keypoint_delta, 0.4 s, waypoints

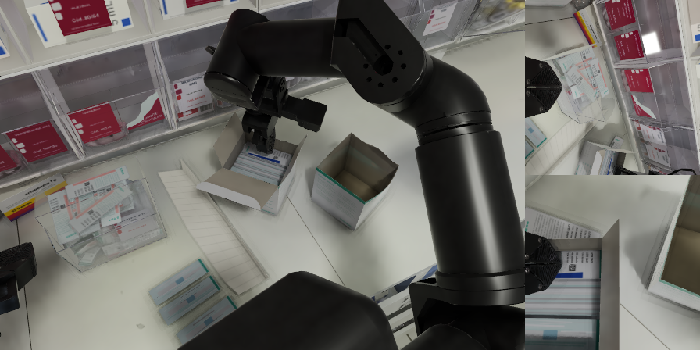R 21 683 602, 9 97 21, -37 23 -90, 0. L -294 460 218, -1 61 80, 100 0 1, 0. Camera 796, 1 79 61, 100 -1 0

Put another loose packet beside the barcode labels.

R501514500500500501500500501 L500500500
